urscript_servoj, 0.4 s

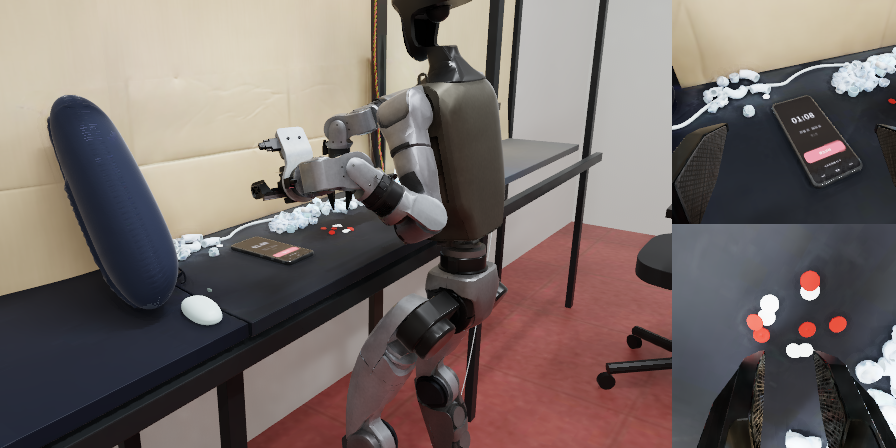R joints -87 -26 81 -3 3 54 73, 251 -6 60, -1 0 -100, 86 51 -1, 25. L joints 17 19 73 -38 -20 45 -83, 162 280 170, 89 -35 -29, -36 -93 2, 82. Camera -557 996 404, 61 -74 -29, -77 -63 -1
servoj([-1.5126, -0.4518, 1.4178, -0.0594, 0.0457, 0.9371, 1.2745]) # right
rq_move(177) # right
servoj([0.2963, 0.3262, 1.2763, -0.6690, -0.3543, 0.7806, -1.4458]) # left
rq_move(0) # left

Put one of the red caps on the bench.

servoj([-1.4806, -0.2436, 1.4650, 0.1692, 0.0027, 0.8241, 1.2311]) # right
rq_move(181) # right
